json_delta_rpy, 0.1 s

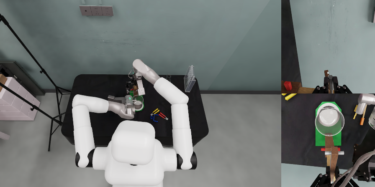R 565 14 241, 20 6 -98, -22 98 2, 10. L 584 86 223, 98 11 -15, 15 2 99, 10. Camera -128 -15 1243, 52 0 -85, 2 -100 2

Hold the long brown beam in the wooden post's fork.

{"right": {"position": {"x": -0.2, "y": 0.5, "z": 0.6}, "grip": 0.00}, "left": {"position": {"x": 0.2, "y": -2.8, "z": 0.3}, "grip": 0.07}}
